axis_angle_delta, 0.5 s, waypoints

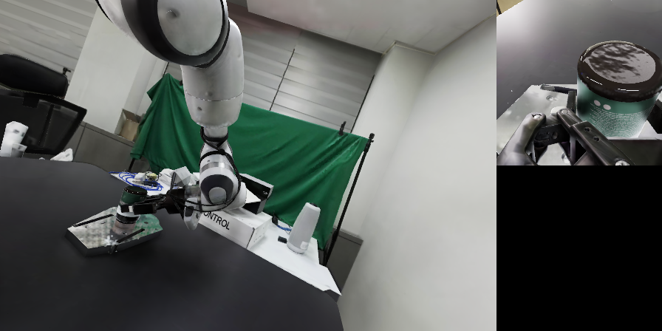R 595 37 84, -30 85 -44, 95 32 -2, 64. Camera 81 -367 349, 98 22 -4, 21 -90 37

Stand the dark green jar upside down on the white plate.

position: 0.7 0.4 0.0; rotation: 0.89 -0.29 -0.35 1.7; gripper: 2.4
